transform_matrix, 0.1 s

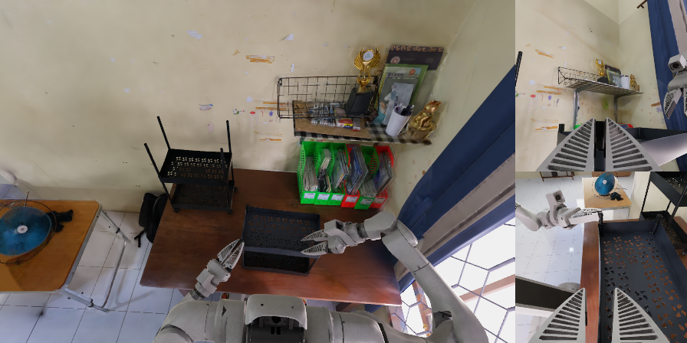R 335 -139 371, 1 71 -70, 100 -5 -3, 39. L 337 131 343, 74 -58 34, -61 -79 0, 13. Camera -103 43 1389, 62 3 -78, 7 -100 2
right matrix: 0.056 0.998 0.014 0.335 0.703 -0.049 0.709 -0.139 0.709 -0.030 -0.705 0.371; gripper: 0.039
left matrix: -0.269 -0.612 0.744 0.337 0.207 -0.791 -0.576 0.131 0.941 -0.001 0.340 0.343; gripper: 0.013

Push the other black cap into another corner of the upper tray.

right gripper: 0.040
left matrix: -0.270 -0.612 0.744 0.336 0.209 -0.791 -0.575 0.130 0.940 0.000 0.341 0.337; gripper: 0.006
